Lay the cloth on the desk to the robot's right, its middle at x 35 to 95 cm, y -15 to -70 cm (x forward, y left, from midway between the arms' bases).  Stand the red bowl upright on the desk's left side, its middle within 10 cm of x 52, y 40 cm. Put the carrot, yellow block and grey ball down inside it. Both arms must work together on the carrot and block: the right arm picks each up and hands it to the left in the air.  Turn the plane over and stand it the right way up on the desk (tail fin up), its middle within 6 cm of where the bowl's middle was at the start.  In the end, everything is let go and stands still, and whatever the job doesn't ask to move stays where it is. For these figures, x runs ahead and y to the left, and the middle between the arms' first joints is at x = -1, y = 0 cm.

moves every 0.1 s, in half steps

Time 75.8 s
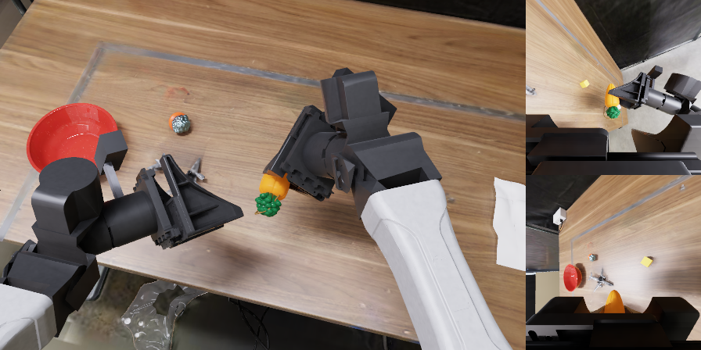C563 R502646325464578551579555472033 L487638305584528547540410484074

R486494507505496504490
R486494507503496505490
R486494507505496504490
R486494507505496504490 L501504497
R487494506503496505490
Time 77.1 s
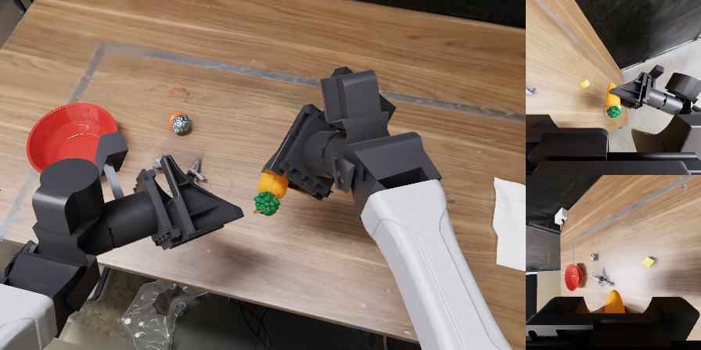C563 R501645325463577552578556473033 L487639305584529547540410484074

R489498505
R491498504
R491498504
R491498504
R491498504
R491498504
R492500503
R493500504
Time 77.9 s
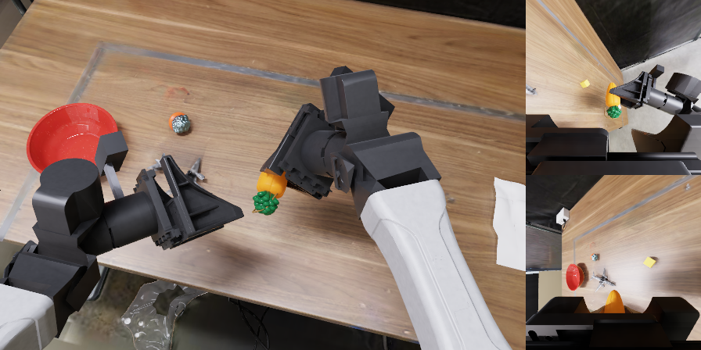C563 R501645325462576552578557474033 L487639305584529547540410484074

R493500504
R495500503
R494500502
R494500502
R495500503 L522504512494498502500
R495500503 L540506521489496502500
R494500502 L550506529485494503500
R495500503 L535490532493492500500
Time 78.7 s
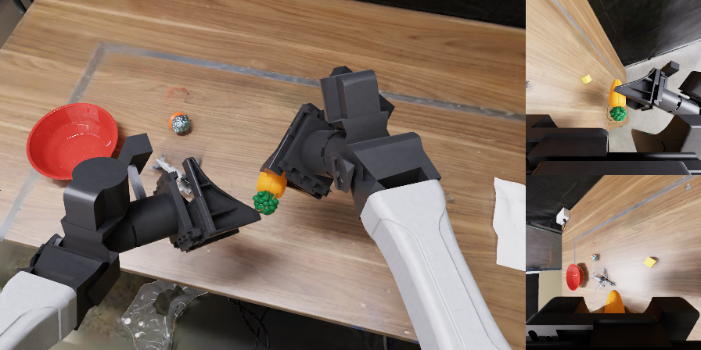C563 R501645325462576552578557474033 L493643306583533544541409490074

R495500503 L525480534497490499500
R495500503 L521482532500492500500
R495500503 L525486531500494500500
R495500503 L523486528
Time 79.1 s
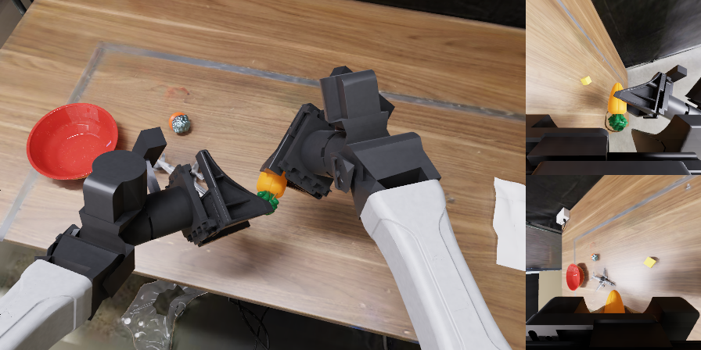C563 R501645325462576552578557474033 L496644308582535545542410494074

R495500503 L519484526
R495500503 L518480527503496498500
R495500503 L518476527506496498500
R497498502 L519476526506496498500
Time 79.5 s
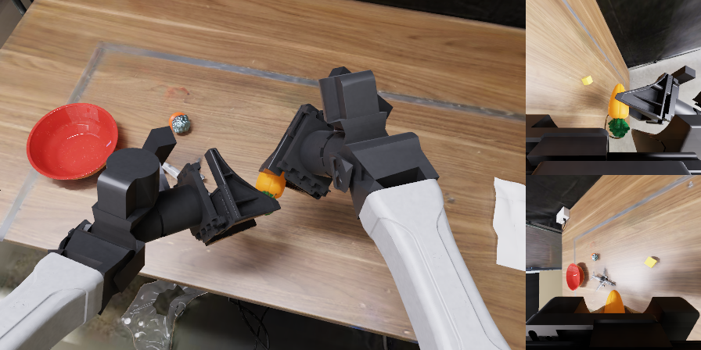C563 R500646325461576552578557474033 L499646310581537545543410497074

R498496501 L516474525506498498500
R498496501 L513474523507498496500
R501496502 L507474522507498496500
L505474516508498497500
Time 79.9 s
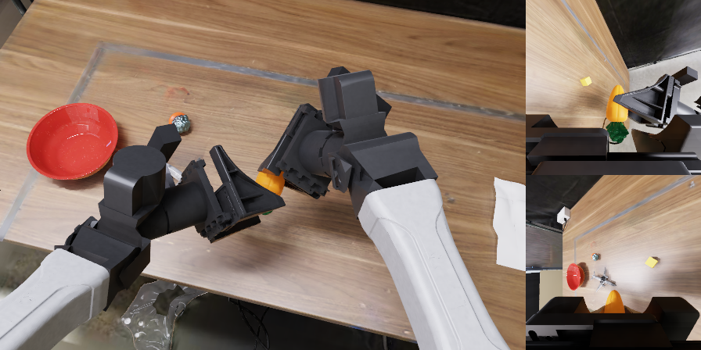C563 R500646326461576552578557474033 L500646311581537546543410497074

R500496500 L505476516508498497500
L504476514506498498500
L504476514506500498500
L504476514506500498500
L504476514506500498500
R503496501 L504476514506500498500
L504476514506500498500
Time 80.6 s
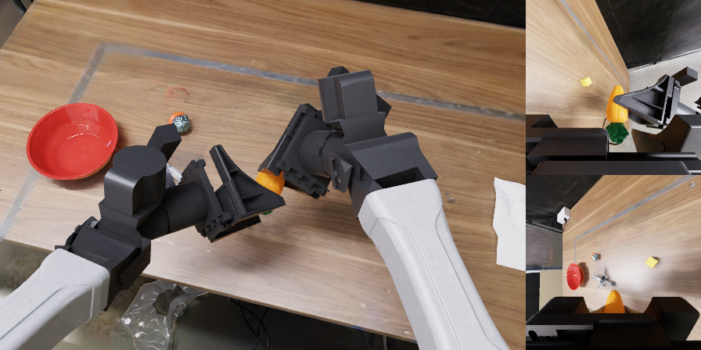C563 R500646326461576552578558474033 L501646311581537546543410497074

L504476514506500498500
L502480511
L501492504
hold
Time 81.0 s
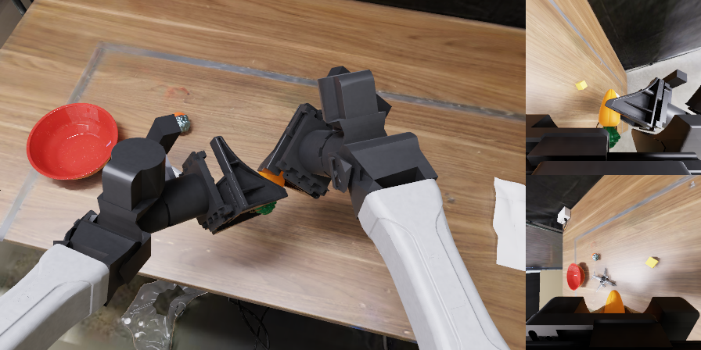C563 R500645326461576552578558475033 L501642313581535547542410494074

L497504499
L497504499
L497504499
L497504499
L497504499
L497504499
L499504498
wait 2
L499504498498500501460
L499504498498500501460
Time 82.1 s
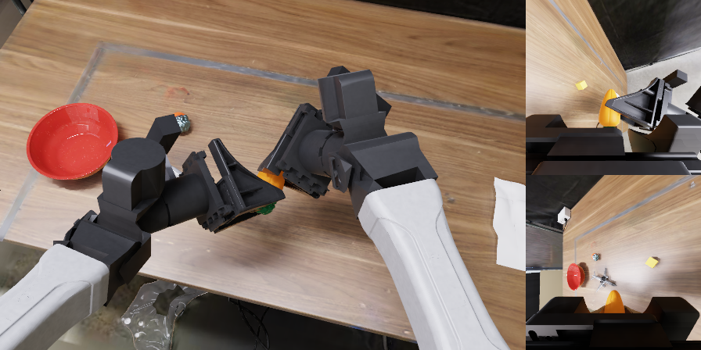C563 R500645326461576552578558475033 L501643313580535548543410495049

L498504501498500501460
L502496499501502497467
L502494499502502496474
L502494499502502496475
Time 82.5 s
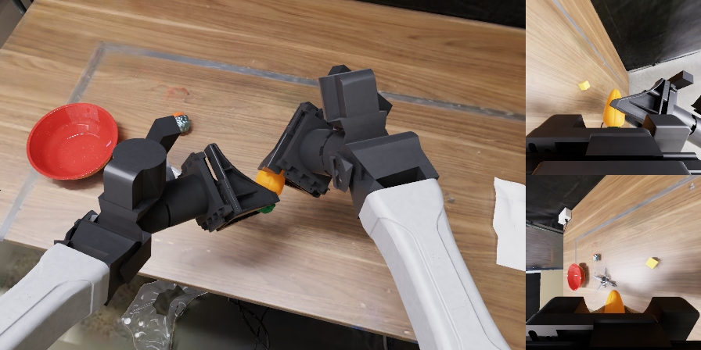C563 R500645326461576552578558475033 L501644313580537548544410496032

L503494498502502496475
L502494499
L502494499
L502494499
L502494499
L502494499
L502494499
R499502498499500498532 L502494499
R499502498499500498532 L503494498
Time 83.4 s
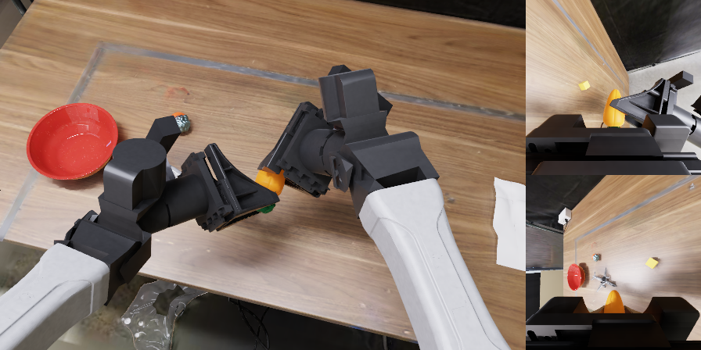C563 R500645326461576552578558475044 L501643313580536548543410495032

R499502498500500500530 L503494498
R499502498500500500509 L499500496
L499504496
L498506494
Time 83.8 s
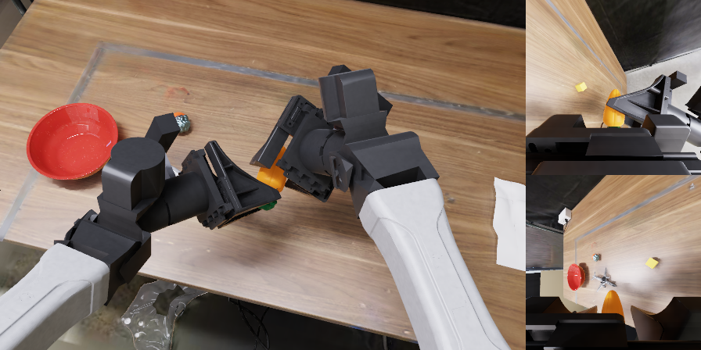C563 R500645326461576552578558475064 L501642314581534549542410493032

L498508494
L498508494
L498508494
R513482480501498497500 L498508494
R528460462501498494500 L498508494
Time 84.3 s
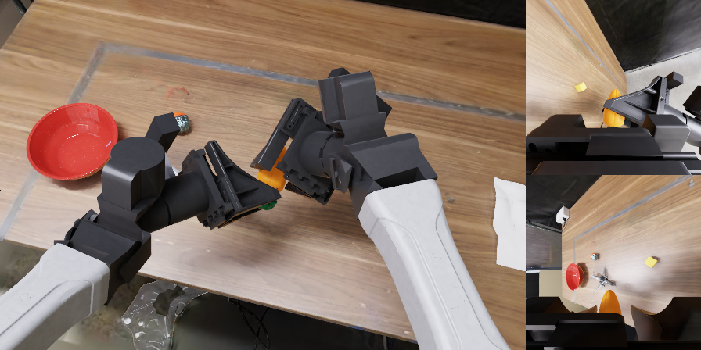C563 R500646325461576551578557474064 L501642314581534549542409493032

R536444453501496494500 L498508494
R543416453514486488500 L498508494
R553406458522478483500 L498508494
R548430468518480483500 L498508494
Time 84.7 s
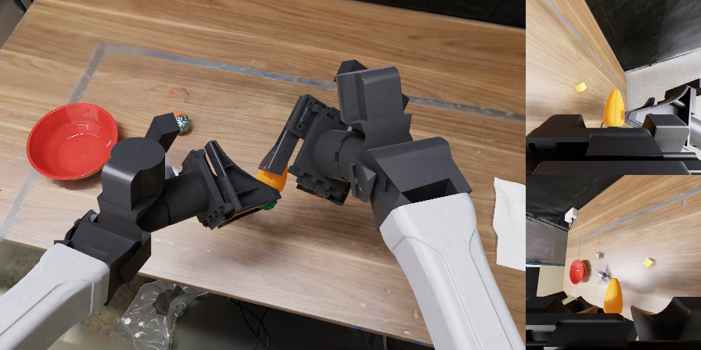C563 R503637321461574554581556482064 L501642314581534548542409493032

R556470490513476480500 L472502502496492512490
R564502510511472476500 L446496512495484522490
R569516517514468474500 L423498522492476532490
R569532521517466472500 L406488536495468537490
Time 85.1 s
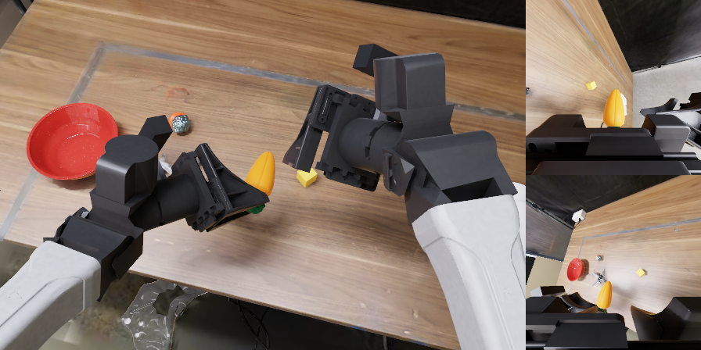C563 R513632322461571558588548500064 L495645315575543550549413501032

R547540512510472479500 L425480532501474531490
R535548513515470478500 L423490529499472534490
R532552515519468478500 L419504529494472538490
R527540516520474482500 L427504524495474532490
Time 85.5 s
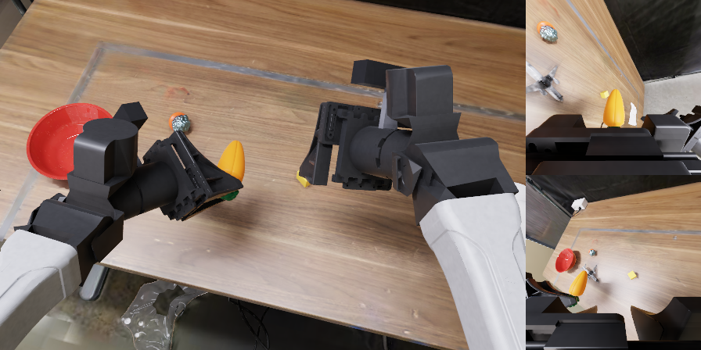C563 R518641322461574555591538514064 L486645320563554556559420510032

R533524521528474481500 L420506531494472535490
R533512528537470480500 L414516533490470540490
R528500525537474483500 L425512528493476536490
R528504525537474483500 L418520532489474538490
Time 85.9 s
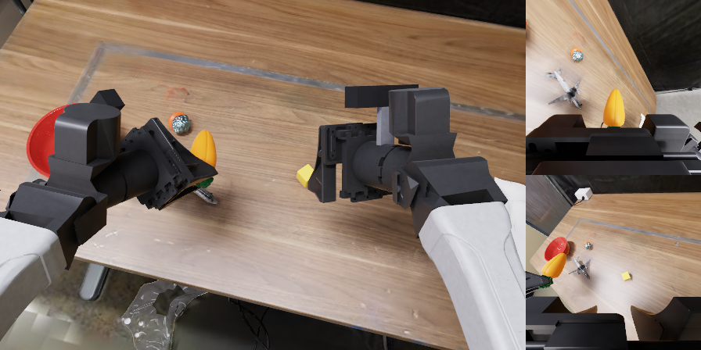C563 R522649323459572556591529529064 L476645324549562561567428519032

R526510526536474481500 L410534531484472542490
R524504522531478485500 L421534526485476536490
R525508524529478486500 L412528527486472540490
R525510524531478485500 L408522527487470542490
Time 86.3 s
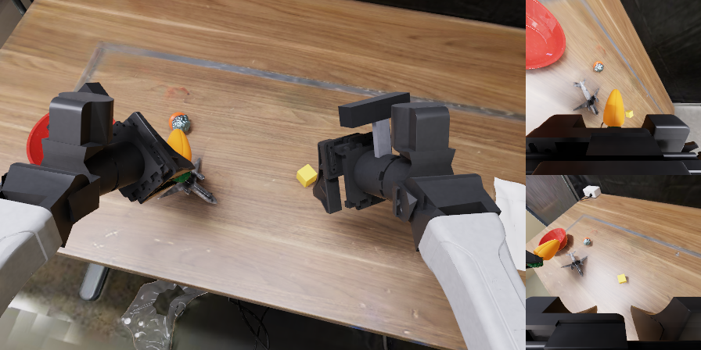C563 R525655325458569559589519541064 L467649329532572562573440532032

R522504519524482486500 L423512525491476537490
R519520518520484487500 L414512526489474538490
R518532524518482488500 L404516525487472542490
R518532520513486491500 L418512521488476537490
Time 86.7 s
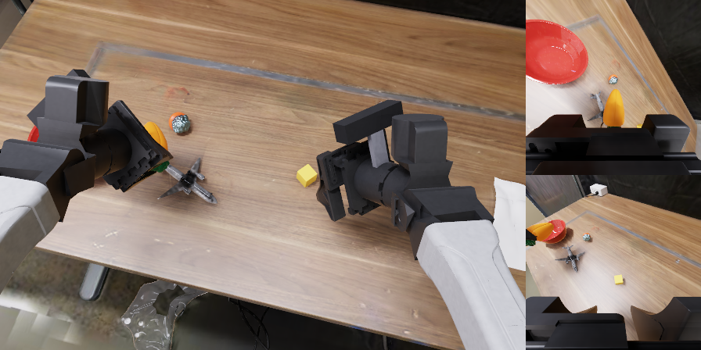C563 R526660326457567560586511550064 L457651334514578561576452543032

R517538518511488491500 L411514521488474539490
R513542520509488492500 L403514521485472543490
R510542515504490492500 L418510518488476537490
R510544515504490492500 L412508522489474538490
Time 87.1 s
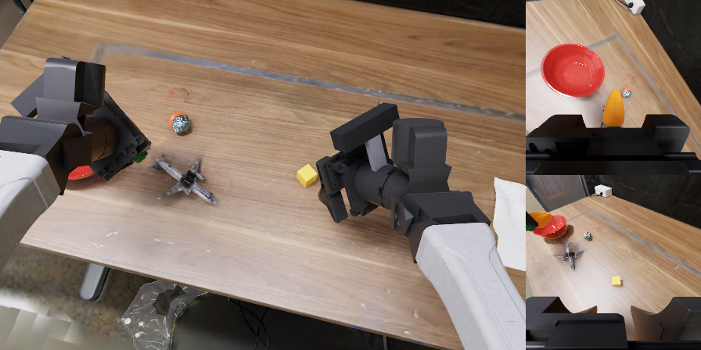C563 R527662328456565561584506554064 L448653339498581559577463553031

R509544513504490492500 L404508522489472541490
R509538511504492495500 L421504521490476535490
R506536513502494496500 L414504523490472535490
R501534516502494496500 L407504523488468539490
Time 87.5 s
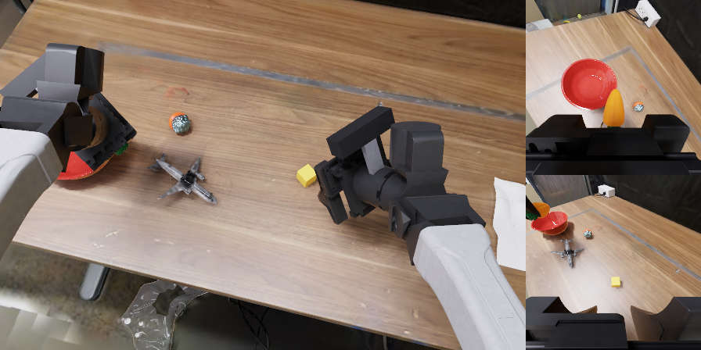C563 R527664329455564562582501558064 L438654344479581555574477563031

R503534515 L423502517490474533490
R500536514 L417510519490472533490
R498538516 L411516518488470537490
R498534516 L419514520490474533490
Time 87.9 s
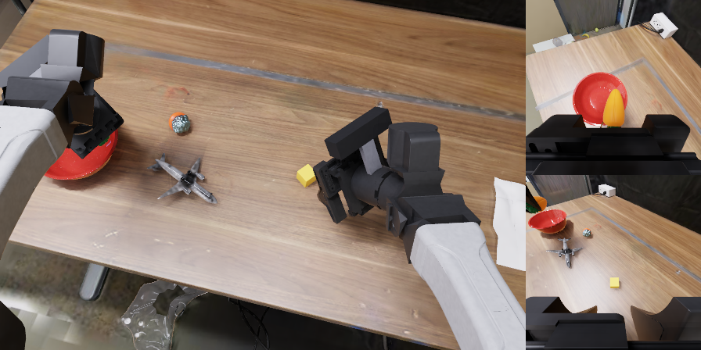C563 R527667330455564562581500559064 L429657350463579549569488572031

R498532516 L426532515493478529490
R498528516501498497500 L435550507492482524490
R498522518 L438562512493484522490
R498520518 L453552512495488518490
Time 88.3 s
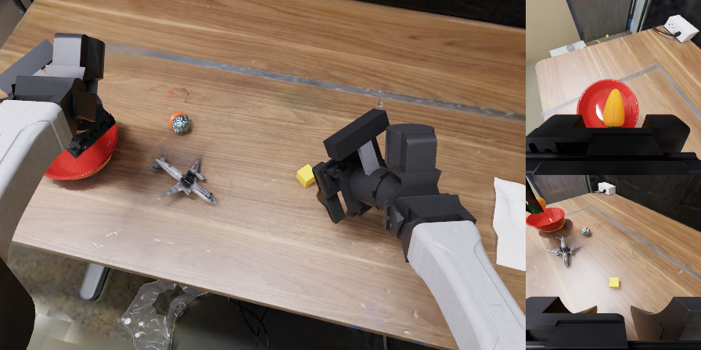C563 R527668331455564562581500559064 L422663352454577544564495576031

R497522517 L462556508495492515490
R497524517 L470550505499494513490
R497522517 L472546509500496512490
R497520517 L472544509501496509490
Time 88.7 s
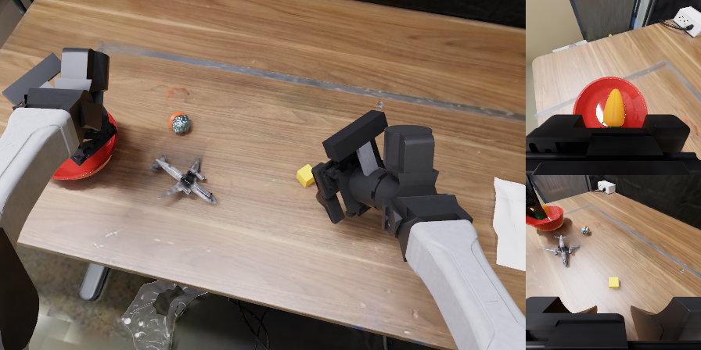C563 R527670331455565562581501559064 L419672352451577542563498578031

R497514517 L472538509501496509490
R495512515 L476532507499496510490
R495510515 L477528505499498510490
R495510515 L479526504499498510490
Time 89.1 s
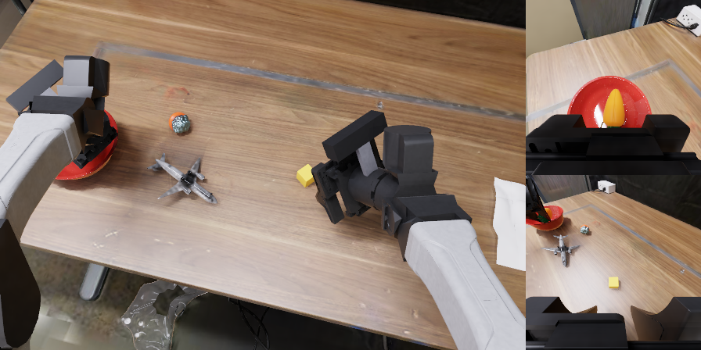C563 R527670331455565562581501559064 L418676354451576542562496578031

R495512515 L478528500497498509490
R495512515 L478526500497498509490
R495512515 L478520500497498509490
R497512514 L480514499497498509490
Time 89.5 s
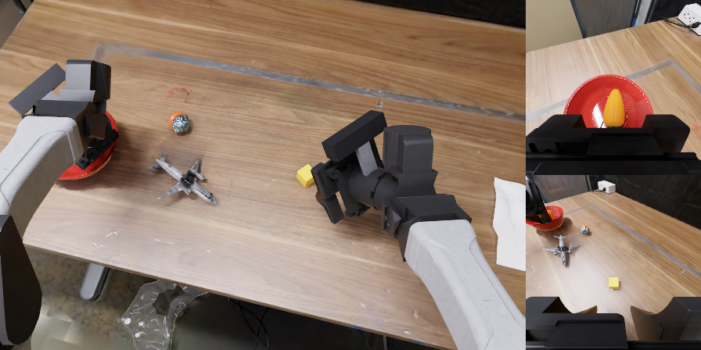C563 R527671331455565562581501559064 L418678354451576543562496578031

R497512514 L483510499497498509490
R497508514 L482508498497498509490
R499502513 L482508498497498509490
R499498513 L482508498497498509490
